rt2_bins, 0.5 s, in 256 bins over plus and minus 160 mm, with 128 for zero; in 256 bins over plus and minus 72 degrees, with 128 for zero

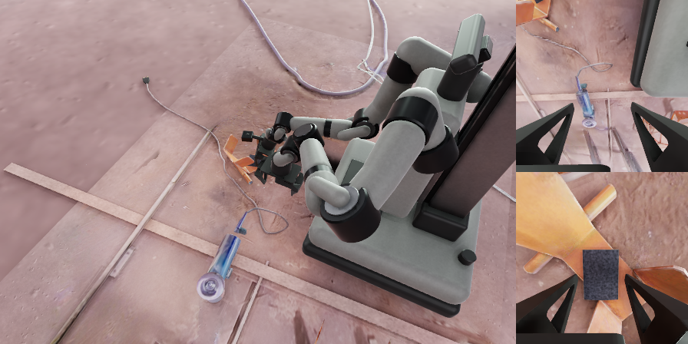R 512 -96 33, 35 11 -93, 27 -96 -1, 74. L 316 176 285, 3 0 -100, -100 1 -3, 89. Camera 100 756 1145, 27 -55 -79, -90 -44 0

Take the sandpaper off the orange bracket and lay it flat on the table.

0 128 128 120 128 129 128 43 128 128 128 128 128 128 1
